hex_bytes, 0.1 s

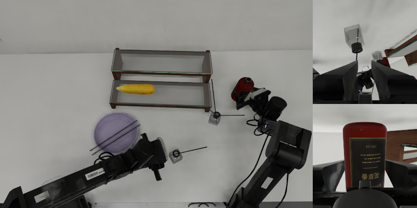R 389 840 522, -42 19 89, -91 0 -42, 69. L 13 788 208, 61 70 37, -32 -22 92, 24. Camera 906, -2 88 47, 100 2 0

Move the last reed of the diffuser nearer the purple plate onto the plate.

800800800800800800ADB7657958337E4752828BAF
